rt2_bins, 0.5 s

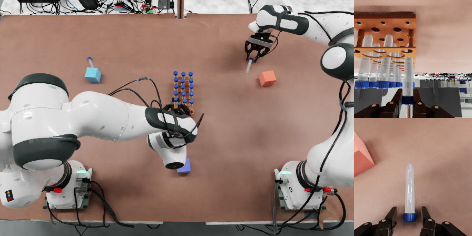R 648 -398 18, -36 13 -92, 35 94 0, 42. L 337 33 121, 92 1 -39, 0 100 2, 20. Camera -91 18 1045, 35 1 -94, 0 -100 -1

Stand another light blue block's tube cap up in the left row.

0 126 128 127 128 128 128 135 128 128 116 128 128 128 255
